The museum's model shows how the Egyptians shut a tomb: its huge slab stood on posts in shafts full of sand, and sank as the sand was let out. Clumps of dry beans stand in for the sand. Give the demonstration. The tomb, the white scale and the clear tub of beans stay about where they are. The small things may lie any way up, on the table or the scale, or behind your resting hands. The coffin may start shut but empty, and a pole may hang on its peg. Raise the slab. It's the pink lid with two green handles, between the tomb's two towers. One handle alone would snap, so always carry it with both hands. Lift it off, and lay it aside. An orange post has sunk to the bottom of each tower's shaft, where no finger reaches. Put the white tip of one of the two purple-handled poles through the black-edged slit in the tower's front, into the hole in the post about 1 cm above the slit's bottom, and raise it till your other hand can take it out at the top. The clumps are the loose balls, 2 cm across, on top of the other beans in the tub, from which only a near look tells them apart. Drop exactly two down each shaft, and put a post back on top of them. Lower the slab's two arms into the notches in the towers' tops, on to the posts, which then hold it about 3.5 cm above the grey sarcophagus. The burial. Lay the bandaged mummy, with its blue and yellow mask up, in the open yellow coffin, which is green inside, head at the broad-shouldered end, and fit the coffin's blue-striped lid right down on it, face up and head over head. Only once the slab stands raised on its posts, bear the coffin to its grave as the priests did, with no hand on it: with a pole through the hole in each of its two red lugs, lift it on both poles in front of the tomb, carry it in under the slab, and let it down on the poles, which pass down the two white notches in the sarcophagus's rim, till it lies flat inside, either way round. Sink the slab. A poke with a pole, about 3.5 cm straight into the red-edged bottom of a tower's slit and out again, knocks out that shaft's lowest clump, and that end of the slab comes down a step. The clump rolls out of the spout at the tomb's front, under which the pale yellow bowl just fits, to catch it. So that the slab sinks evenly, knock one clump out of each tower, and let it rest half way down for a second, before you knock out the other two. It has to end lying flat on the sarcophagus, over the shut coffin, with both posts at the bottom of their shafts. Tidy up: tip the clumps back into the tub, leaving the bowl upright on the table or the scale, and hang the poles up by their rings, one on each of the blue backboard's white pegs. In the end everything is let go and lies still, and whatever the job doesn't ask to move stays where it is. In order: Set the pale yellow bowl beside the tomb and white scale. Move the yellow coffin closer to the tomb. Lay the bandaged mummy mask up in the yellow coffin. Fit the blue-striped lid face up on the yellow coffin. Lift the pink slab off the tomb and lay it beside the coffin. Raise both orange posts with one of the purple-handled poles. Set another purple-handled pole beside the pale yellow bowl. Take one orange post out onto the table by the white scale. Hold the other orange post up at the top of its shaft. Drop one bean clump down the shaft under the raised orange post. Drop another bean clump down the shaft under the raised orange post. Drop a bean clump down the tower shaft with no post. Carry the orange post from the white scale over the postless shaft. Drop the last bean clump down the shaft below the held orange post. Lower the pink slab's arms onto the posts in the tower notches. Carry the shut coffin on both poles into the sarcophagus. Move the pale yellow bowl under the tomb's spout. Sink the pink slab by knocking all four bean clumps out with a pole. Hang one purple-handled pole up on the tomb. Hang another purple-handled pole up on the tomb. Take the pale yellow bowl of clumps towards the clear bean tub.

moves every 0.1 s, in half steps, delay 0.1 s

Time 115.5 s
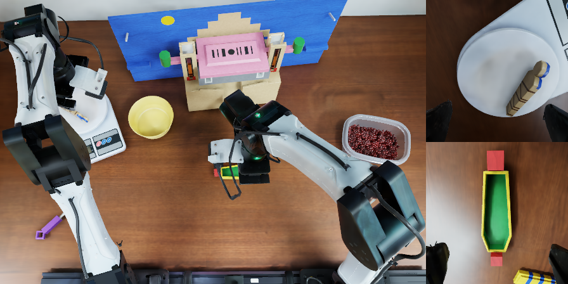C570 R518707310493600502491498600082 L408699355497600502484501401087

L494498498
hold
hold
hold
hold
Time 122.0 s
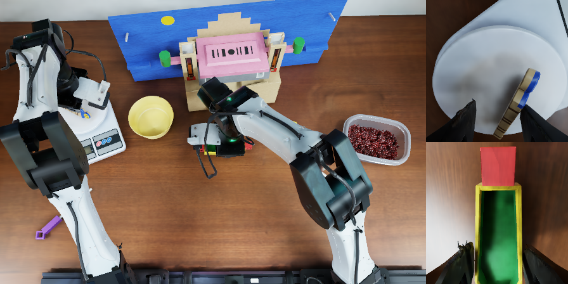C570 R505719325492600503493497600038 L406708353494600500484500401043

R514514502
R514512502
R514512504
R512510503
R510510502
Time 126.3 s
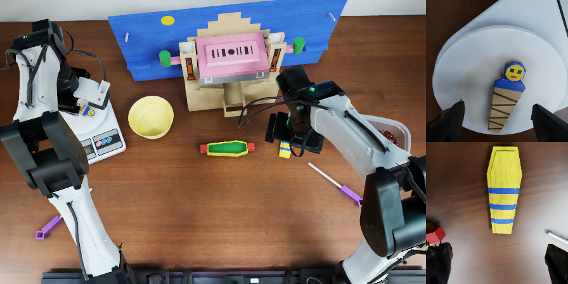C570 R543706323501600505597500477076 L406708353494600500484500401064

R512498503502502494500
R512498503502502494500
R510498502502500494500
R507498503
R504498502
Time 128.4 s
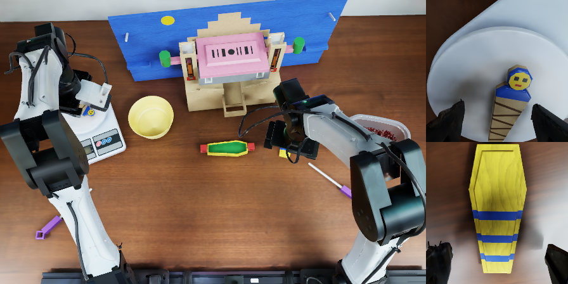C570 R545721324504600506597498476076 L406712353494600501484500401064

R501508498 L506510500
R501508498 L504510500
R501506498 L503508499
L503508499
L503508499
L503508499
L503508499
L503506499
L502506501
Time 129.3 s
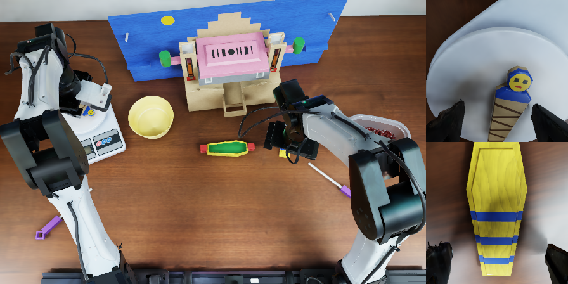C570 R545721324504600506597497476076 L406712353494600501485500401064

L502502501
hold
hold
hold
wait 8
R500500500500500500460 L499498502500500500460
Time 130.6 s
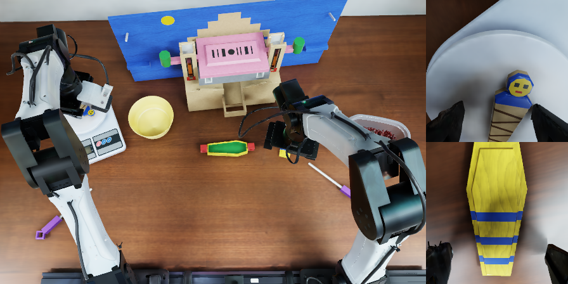C570 R545721324504600506597497476076 L406713353494600500485499401064

R500500500500500500460 L499498502500500500460
R503500499501500498460 L498496504502500501460
R503500497499500497464 L498498504502500501473
R503502497499500497470 L498498504502500501474
R505502498499500497470 L499498502500500500474
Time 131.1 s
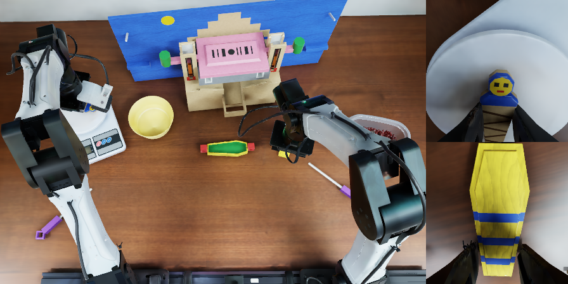C570 R544721324503600506597499475031 L406713353494600500485499401027

R505502498499500497470 L499498502500500500474
R503490497 L499488502
R503480499 L501480498
R504454502 L501456498
R500428504 L500438500
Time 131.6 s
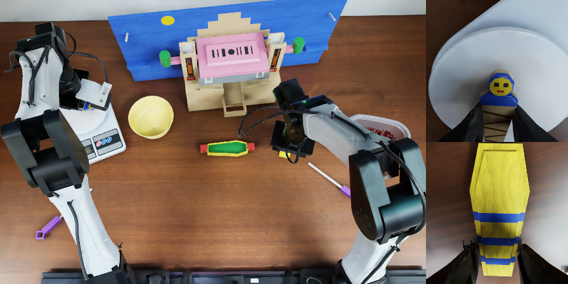C570 R545721323506600503597495475031 L406710353494600500485499401027

R502404516523490503490 L501430498
R505382535545480506490 L504432491
R525368532569462505490 L552458470502496501490
R545376521581448499490 L597472456504492502490
R554390505579442492490 L636476444503490499490
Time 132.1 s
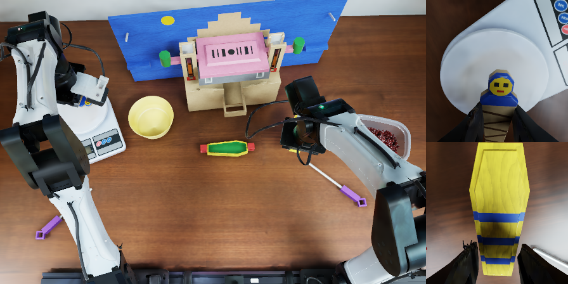C570 R550707324505597525598500482031 L410702350494600498485497401027

R551398502574438488490 L646474446506486500490
R526430500548450488490 L643480449506482500490
R501458498524462490490 L640488446504478500490
R480476502510472498490 L639490448505476498490
R478478506509480504490 L638492449505476498490
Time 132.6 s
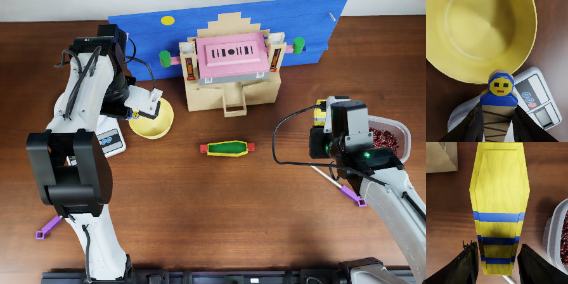C570 R561695324502582557600495504031 L442701341493600498487497401027

R478476506508484506490 L637490453505474498490
R478476506508488506490 L638492456505474498490
R482476506508490506490 L637496458505474498490
R487480505507494505490 L635498457503474497490
R491486505505496504490 L636502459503474499490
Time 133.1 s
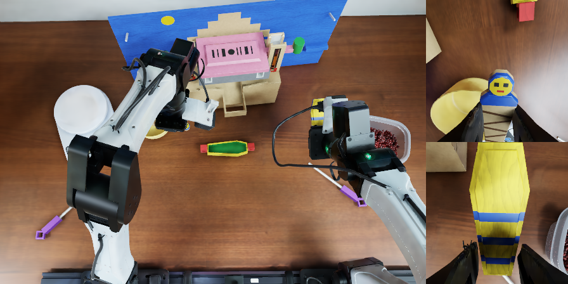C570 R559694324497581559599496510031 L476701332492600500495499400027

R494492504 L638506467503474499490
R498494504 L633518478501474498490
R501494503 L621526479499474497490
R501494503 L574538488499478497490
R501496503 L535546493499484497490
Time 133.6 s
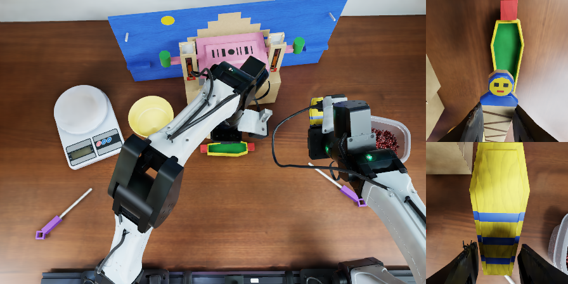C570 R558693324496580559599497511031 L503705327492600501503501400027

R501496503 L510538498499488497490
L496536494496492498490
L490532487493494501490
R501496503 L488526486493496501490
R501496503 L490520487493498501490
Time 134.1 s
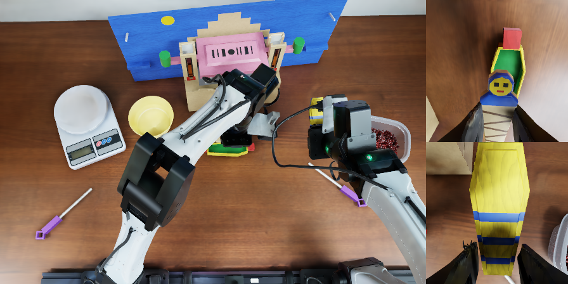C570 R558693324496580559599497511031 L505709328493600503507503400027

L490518487493498501490
L491516490493498501490
L491516490493498501490
L493514491494498500490
L494510493
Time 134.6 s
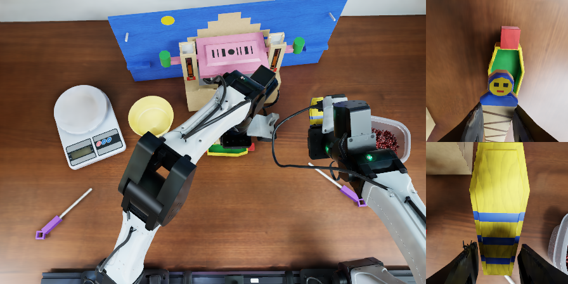C570 R558693324496580559599497511031 L505711327492600501508501400027

L497504497
hold
L498498504
L498498504
hold
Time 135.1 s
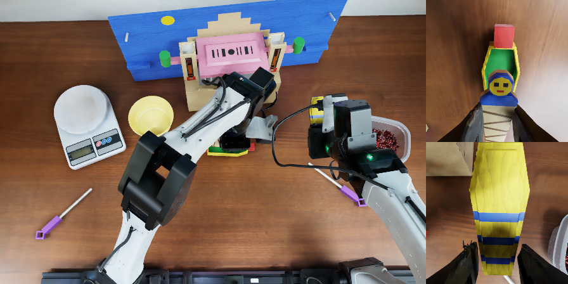C570 R558693325496580560599497511031 L504711326493600499508500400027

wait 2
L502502501
L503508499500498500490
L503516497497494501490
L503526493496492500490
L505526493496494500490
L503522493496494500490
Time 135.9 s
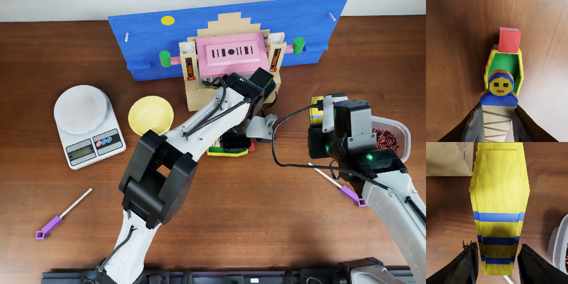C570 R558693325496580560599497511031 L505713327494600499511500401027

L502512494
L502508494
L500506494
L500506496
L500504496
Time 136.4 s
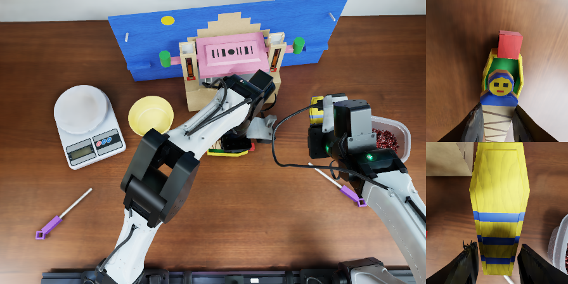C570 R558693325496580560599497511031 L505715326494600498513499401027

L502502496
L502502496
L502502496
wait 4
L501502498
L501504498
L501508498
L499512497
L501512498
L503510499
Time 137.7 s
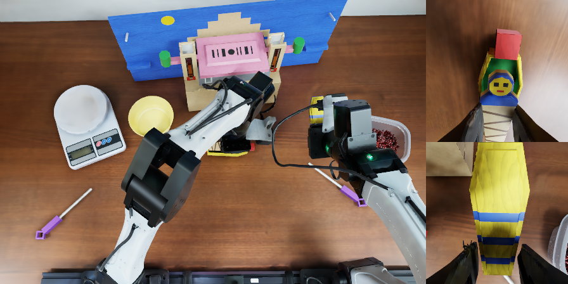C570 R558693325496580560599497511031 L505717325493600497514498401027

L502504501
hold
L502502501500502500514
L504502502500502500514
L504500502500502500512
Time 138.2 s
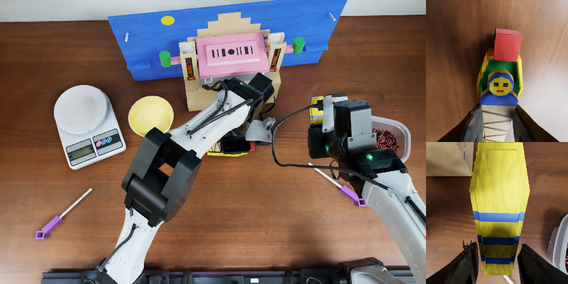C570 R558693325496580560599497511031 L504718325493600497514498401039

hold
L504496502
L504496502
L504496502
L504496502
L504496502
L504496502
L503496503
L501496503
L501496503
L501496503
L501496503
L501498503
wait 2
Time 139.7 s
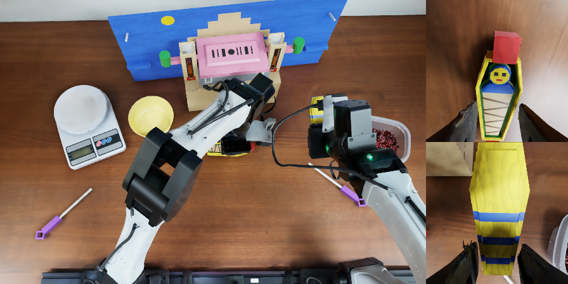C570 R558693325496580560599497511031 L505718325493600497513498401040

L504486506
L507472509
R476484490496496520490 L511446515
R450468479492492540490 L511430515
R420442469487488566490 L500416504491486485538
R396424463485484587490 L492412494483474473538
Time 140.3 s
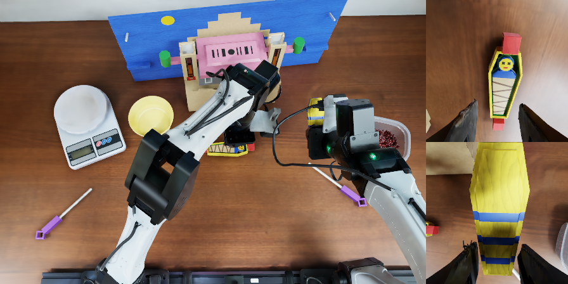C570 R554689322484581556599511513031 L507705328494600496513497401059

R381418457484480600490 L477408477467454454519
R374416449480478604490 L468390478461436438500
R370416443477474607490 L468372473457426426500
R371412441476474609490 L473366461454426422500
R373418430470472609490 L480374450446428421500
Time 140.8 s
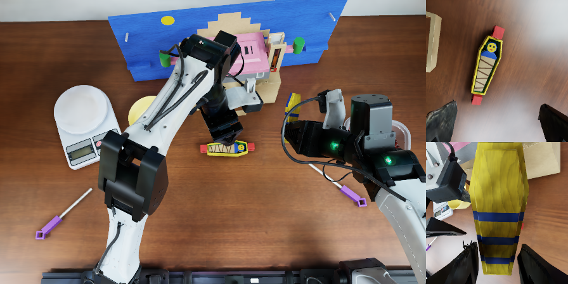C570 R534671319434556550572566522031 L499689325532592479541466415078

R378436414458468606490 L483380447443428420500
R379448406450464605490 L481380451441428419500
R388458405440464601490 L480372455443426420500
R406480415430464585490 L480366459443426418500
R421506439419466568490 L478364460444426416500
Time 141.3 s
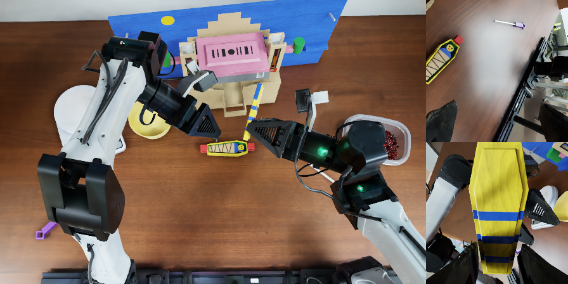C570 R512650308406499533512591539031 L493672316575562478547426452078

R453534472425478538490 L483372469448432422500
R478544495439492516490 L488382471448438426500
R494538504462500503490 L510416476455458447500
R497532501478502500490 L525448467448478463500
R496532498486502498490 L519482469444492479500
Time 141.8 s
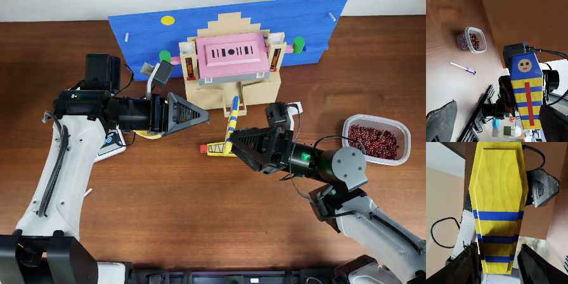C570 R504648302404484523487598511031 L492651315597521509523406474078

R496532498488502497490 L512506472448498489500
R496526498492502499490 L504508480466500492500
R497518501 L501506481481500494500
R500510500 L501506483487502495500
L501506483491502496500
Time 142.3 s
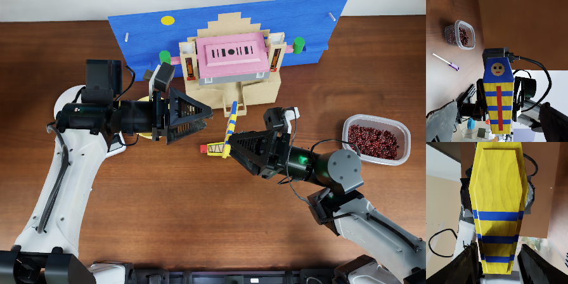C570 R504652302404487525487599505031 L493651313598519507519402494078

L501500487
L500500489
L501498492
L500498494
hold
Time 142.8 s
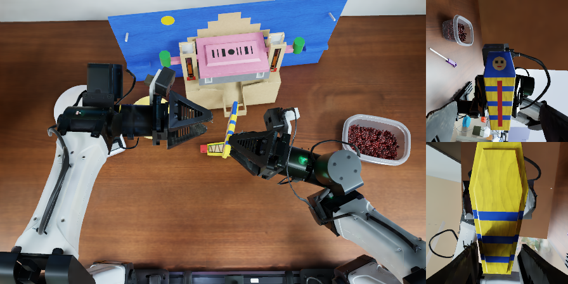C570 R504652302404486525487599506031 L493651311598517506518402495078

hold
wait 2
L508502501
L517504501498500499500
L535504499496502498500
L549508497490502498500
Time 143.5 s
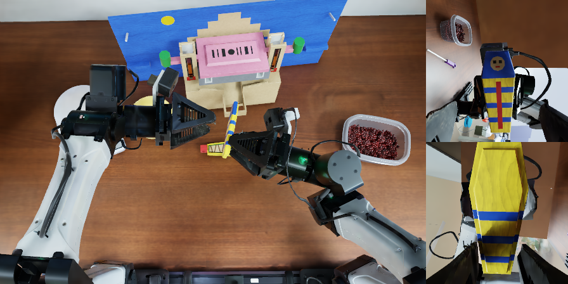C570 R504652302404486525487599506031 L496651311599516504516402490078

L548510499484500498500
L538514503478496502500
L525514508479492504500
L516510513485492505500
L507508514491490505500
